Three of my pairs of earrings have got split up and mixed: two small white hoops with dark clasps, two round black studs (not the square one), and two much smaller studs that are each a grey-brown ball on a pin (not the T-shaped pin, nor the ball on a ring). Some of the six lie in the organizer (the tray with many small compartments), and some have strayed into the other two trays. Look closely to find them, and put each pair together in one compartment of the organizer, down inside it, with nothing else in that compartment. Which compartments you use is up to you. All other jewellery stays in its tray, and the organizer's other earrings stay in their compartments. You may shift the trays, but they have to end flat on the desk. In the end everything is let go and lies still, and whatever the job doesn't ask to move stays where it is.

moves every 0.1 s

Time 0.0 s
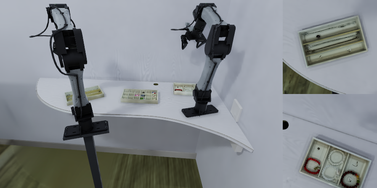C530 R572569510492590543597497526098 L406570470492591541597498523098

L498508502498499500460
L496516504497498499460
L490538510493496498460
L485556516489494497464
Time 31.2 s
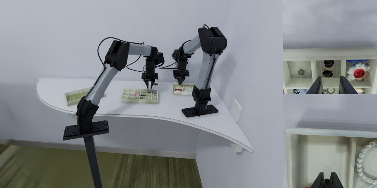C530 R563631510508598519600493494008 L514630492501600505600500491018

R482472507507500504500 L486480497
R466474504508501505500 L467480496500496500506
R452474501508502505500 L450478494500493499506
R440475499508503506500 L432476497502489497500
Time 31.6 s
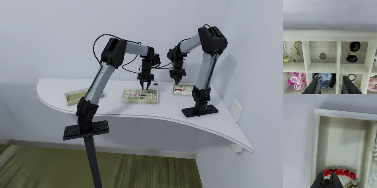C530 R554629506509598518600491498008 L503630487496600500600504495023

R434478499508505506500 L425475502504486495500
R433484496506508506500 L425480502504486495500
R432488491505509506500 L428485501503487495500
R431490488504509507500 L429491499502489495500
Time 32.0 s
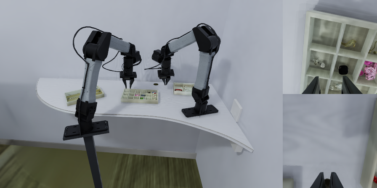C530 R534628500510598519600490500008 L475627486496600500599504514023

R430490487504509507500 L428493497502489496500
R429492486504509507500 L428494496502490495500
R429493485503509507500 L429495497502490495500
R438495487503509508500 L429497496502490495500
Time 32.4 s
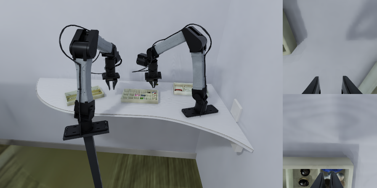C530 R514629493510598518599490498008 L449628483497600497595503531023

R446495489502509508500 L429500496502491496500
R461495494502508507500 L439502496502492496500
R468493498502507507500 L449502497503493496500
R478491501502505507500 L467500500503496496500
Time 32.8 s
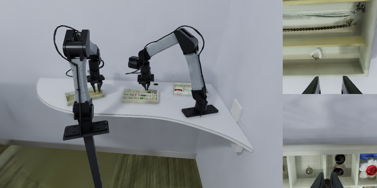C530 R504631489511598517599490493008 L427631480499600495589503545023

R483490503502504507500 L479499501503498497500
R485489504503503507500 L491496503504500497500
R485489504503502507500 L498496503503502497500
R484489504503502507500 L500495502503502497500
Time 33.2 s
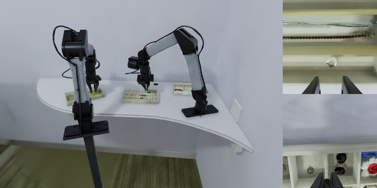C530 R504631489511598517599491491008 L423632480499600496588503547023

R484489504503501507500 L501495502503502497500
R486490504502501506500 L500495502503501497500
R489493503502501505500 L500494502502501497500
R493495502501500504500 L500494502
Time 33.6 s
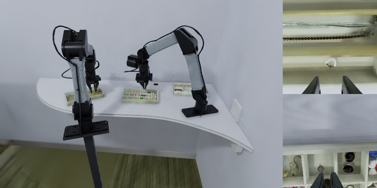C530 R501629490507598519599494490008 L423632480501600496589501546023

R496497501 L501494502
R497497501 L501495502
R498498500 L500496501
R499498500 L500497501
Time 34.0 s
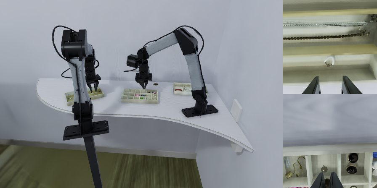C530 R500629490506598519599496490008 L423631481502600498589499546023

R500498500
R500498499
R500498499 L499499502
R501498499
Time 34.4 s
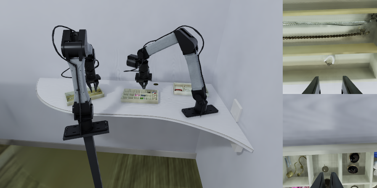C530 R500629490506598519599496490008 L423630481502600498589499546023

R501498500
hold
hold
hold
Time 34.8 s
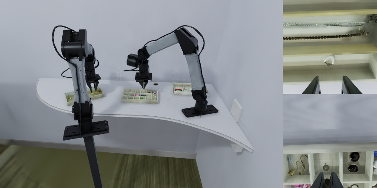C530 R500628490505598519600497491008 L423630481502600498589499546023

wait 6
R502503501 L500503500500498500500
R503505503500498499500 L499505500
R502510503 L499510499
R501514502 L500516499
R500517502 L500521497
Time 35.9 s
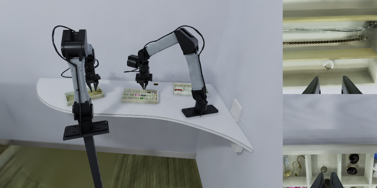C530 R501630490505598519600496493008 L423631482502600500589498546023

R500519502 L501525495
R499521504 L501527495497498500500
R499523506 L501528495497498500500
R499522505 L501525495498498500500
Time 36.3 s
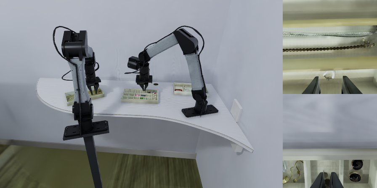C530 R500633491503598520600498493008 L423636482502600500589499547023

R500522503 L501522495
R500519501 L501517496
R501515501 L501514495
R501513501499501498505 L502512494497499500500
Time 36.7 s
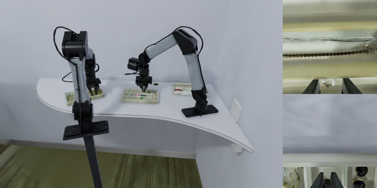C530 R500635491503598521600499493008 L423638482502600501588498547023

R502513500499501497505 L502512493496499500500
R503513500499501497500 L502512493496499500500
R503513500499501497500 L502512493496499500500
R502511500 L502509493497499500500
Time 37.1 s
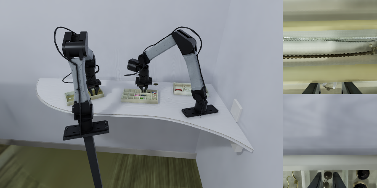C530 R500637491504598520600497493012 L423640481502600499588499547023

R502507501 L501505496
R501502501 L500502498
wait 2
L500501498
L500501498
L500501498
L500501498
hold
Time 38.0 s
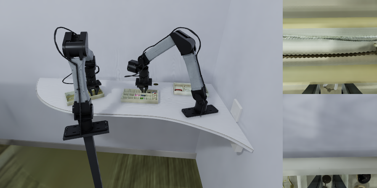C530 R500638491505598519600496492012 L423641481502600499588499548023

L500501498500500500485
L500501498500500500485
L500501498499500500491
hold
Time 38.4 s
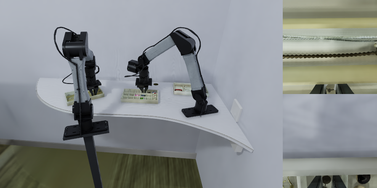C530 R500638491505598520600496492012 L423641481502600499588499548013

hold
hold
L500501499499500500505
hold
hold
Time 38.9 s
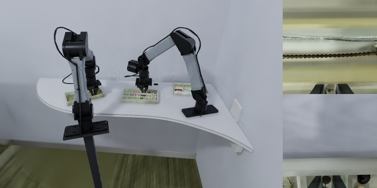C530 R501638491505598520600496492012 L423641481502600499588499548013

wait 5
R500489500 L500489499
R500478500 L500477499
R499468500 L500467499
R497460501 L500458503
R497461501 L499458505503500500500
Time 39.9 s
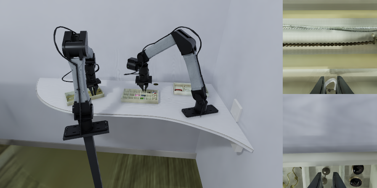C530 R500633491507598519600495492012 L423636480502600496588500548013

R499466500 L499462503503500500500
R506474500 L505470500
R512479500500499501500 L512475500502502500500
R529481501499498502510 L528477499503505500500
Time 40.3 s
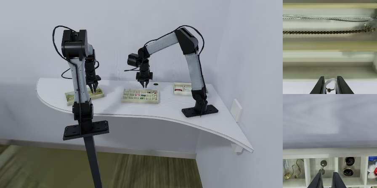C530 R503628492507598519600495492014 L424631479502600494588501548013

R545483500497496502510 L544477500504510500500
R561486499496493502505 L559478498504513500500
R563488499495491503500 L565482494504515500500
R564492498494488503500 L567486492503514499500
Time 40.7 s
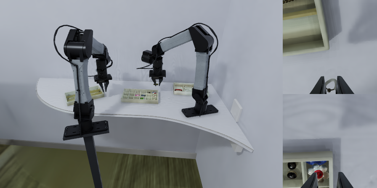C530 R525625493508598515599493492021 L444629478501600496595501531013

R562494499494487504500 L567488492503514499500
R561497499494486504500 L567490492503513499500
R561498498494485504500 L569491494503514499500
R561499497494483503500 L570494497502514499500
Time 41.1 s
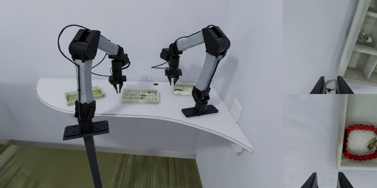C530 R550624494506599510600494495021 L468628473500600497599500512013

R562500496493482503500 L570498498501514499500
R562501496493481503500 L561499498501513499500
R562502496493481503500 L552499498501513499500
R561504496494480503500 L536497500502510498500
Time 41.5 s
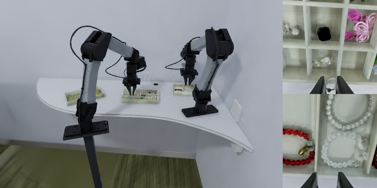C530 R575625494507600504600493500021 L487631471499600496600501496013

R561506496494479503500 L526496502502507498500
R551508497494479503500 L515494503501504498500
R542509499494479503500 L511493506502503498500
R526506504497481504500 L508492505502502498500
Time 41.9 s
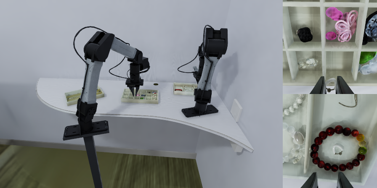C530 R595629490506600494599494510021 L490632470499600496600501493013

R516501510501484503500 L507492505502502498500
R506497512503488502500 L507492505502502498500
R501495512504491502500 L507492505502502498500
R499495511504494502500 L506493504
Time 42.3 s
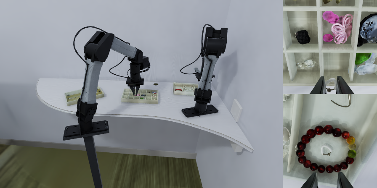C530 R598630490506600493598495519021 L491631472500600498600500492013

R498495511504496502500 L504495501
R498495511504497502500 L501498499
R498495511504498502500
R498496509503498502500
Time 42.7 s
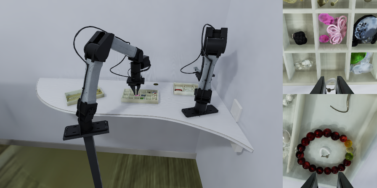C530 R598629492506600495598495522021 L492630472500600498600499491013

R497498506502499502500
R497500503
R498500501
hold
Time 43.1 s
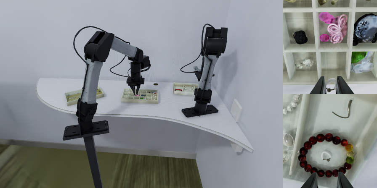C530 R598629493505600496597496522021 L492630472500600498600500491013

hold
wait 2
R498502499 L503502500
R496505498 L505504500499499500500
R496510498 L505509500
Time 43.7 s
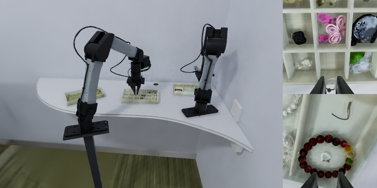C530 R598629493505600497597496522021 L493630472500600498600499491013

R496515497 L503514499
R496520495 L501518499
R496522495 L501520499
R497522496 L499524496
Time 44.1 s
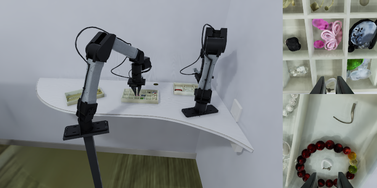C530 R597633493505600497597496522021 L494633472501600498600499490013

R497522497 L498526494
R498519497 L498523494
R498516497 L500518496
R498511497 L501513498
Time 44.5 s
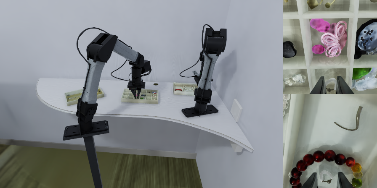C530 R598638493505600497597496522021 L493637472500600498600499490013

R497508497 L500511497
R497506495 L498510496499498500514
R496506494 L498509495499498501505
R496506493 L497509495
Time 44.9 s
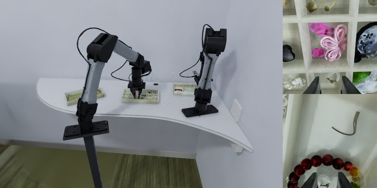C530 R598638494505600498597495522021 L494638472501600499599499490020

R496506493 L498508495
R497505493 L497507496
R498503496 L498505498
R499501498 L499502499
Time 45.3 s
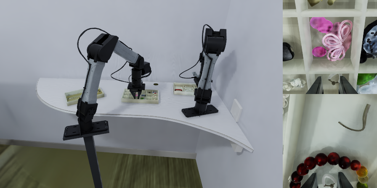C530 R597639493505600497598496522021 L493640471500600498600500491018

hold
hold
hold
hold
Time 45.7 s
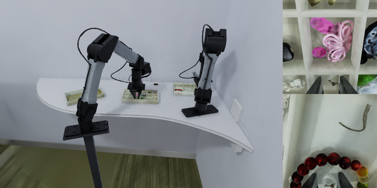C530 R597639493505600496598496521021 L493640471500600498600500492018

R500500499500500500487
R500500499500500500487
R501500500500500500493
R502500499
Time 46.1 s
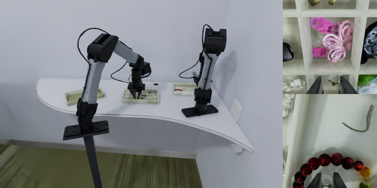C530 R596639493504600496598497522012 L493640471500600498600500492018

R502500499
R502500499
R502500499500501500505
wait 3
R500488500 L500489500
R500476500 L500477500
R500467500 L500468500
R501459503 L502460502
R501463503 L502461503
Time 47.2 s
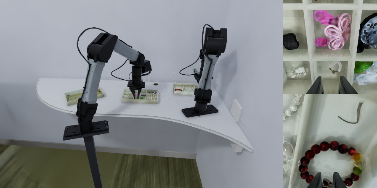C530 R596632493504600497598497522012 L493635470498600495600501492018

R500470499 L502464503502500498500
R493478496499499500500 L499468502502500498500
R488481496 L496469502502500498500
R471482494500493500500 L480466502503498498540
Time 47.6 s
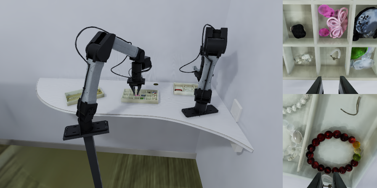C530 R595628492504600496597497523012 L492629470497600494600502492027

R455483493501487500500 L467461503504496497540
R439486489501481500500 L448461504505493497540
R432490483500480501500 L434467502504492498540
R429494479498480501500 L428476499503493500531
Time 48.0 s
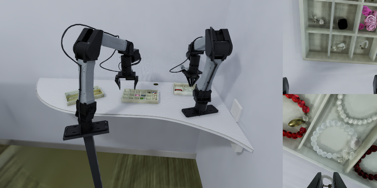C530 R575625488506600499588496548012 L476619471501600498600499502091

R429495480498482500500 L428482499503495500512
R429496481499483500500 L429485499504496500500
R430496483499483500500 L429486500505496501500
R429495487500483501500 L430488501505497501500
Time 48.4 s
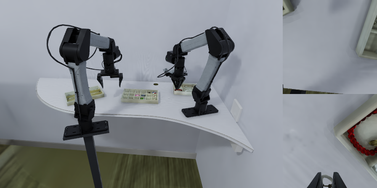C530 R552626480508600497571496570012 L452616470502600500599499514097

R426493492502483502500 L430489501505497501500
R423494493502482503500 L429492501504498502500
R421495493502481504500 L429494500504498502500
R420497492502480504500 L439495500505499502500
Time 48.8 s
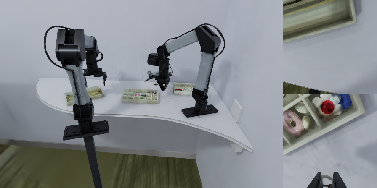C530 R530626475509600499551496586012 L429615470501600501597499525097

R420497490502479504500 L448496500505499502500
R420499489501478504500 L465496502506501502500
R420500488501477503500 L475496504506502502500
R430501490500477503500 L486496505505503502500
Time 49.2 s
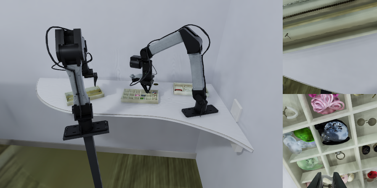C530 R505628471507600502529496596012 L418616469501600502596499527097

R441502490500476502500 L492495505505503501500
R462500492500481501500 L495494505504502501500
R475499493499484500500 L495494504504501501500
R487497494499490499500 L495494504504501501500
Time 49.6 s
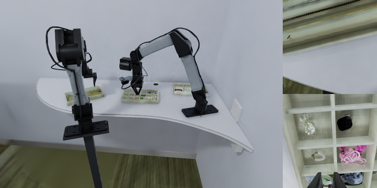C530 R494630469505600504512496599012 L417616469500600502597499526097

R492496496499494499500 L495495504504501501500
R496496496499496500500 L496495504504501501500
R496496497499497500500 L497495504503500501500
R496496497 L499496502
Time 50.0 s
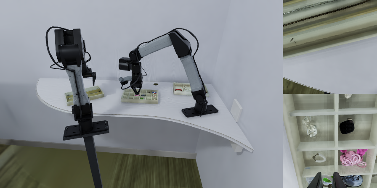C530 R493630469505600504509496599012 L416615469500600505597499525097

R496496497 L499498502
R496497497 L499498502
R497499497 L499498502
R499500498 L500498501
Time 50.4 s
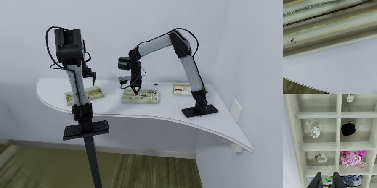C530 R492629468505600504508496600012 L416615470500600505597499525097

L500498501
L500498501
L500498501
hold
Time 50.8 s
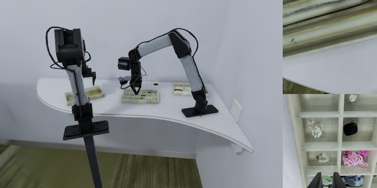C530 R493629468505600503507497600012 L416615470500600505597499525097

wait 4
R499502498
R498504496
R498509497
R498514497
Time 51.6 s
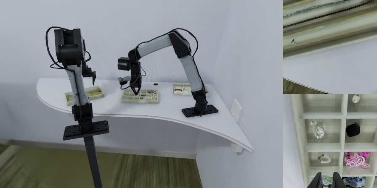C530 R492630467505600503507497600012 L416615470499600506597499525097

R499518499
R501521499
R501521499
R500519499
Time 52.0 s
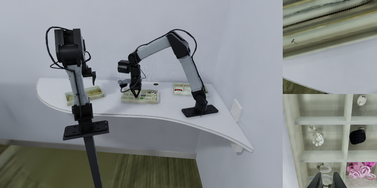C530 R492634467505600503507497600012 L416615470499600506597499525097

R499516499
R500513499
R500510499
R501508499
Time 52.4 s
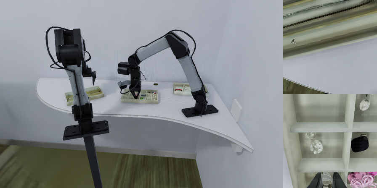C530 R491636467504600503507497600012 L416615470499600506597499525097

R502507499500501500514
R503507498500501499506
R503507498
R502505499
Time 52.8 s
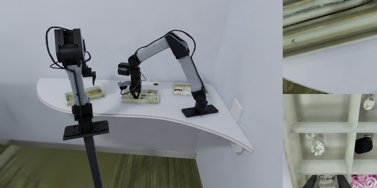C530 R492637467505600503507497600019 L416615470499600506597499525097

R501503500
hold
hold
hold
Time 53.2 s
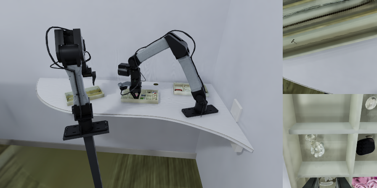C530 R492638467505600503507497600019 L416615470499600506597499525097

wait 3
R501489500
R500478500
R500469500
R498462501
R500464501
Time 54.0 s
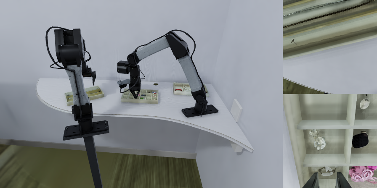C530 R491633467506600502507497600019 L416615470499600506597499525097

R502467500
R503467500501500502500
R502464501501500504500
R504449503502500509540
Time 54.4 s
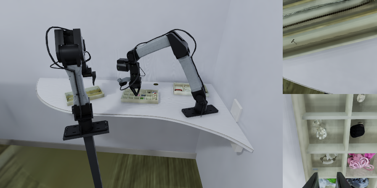C530 R492629467507600502507498600028 L416615470499600506597499525097

R506436506502500514540
R512422511502500520540
R517416513502500523540
R522427515501500522531
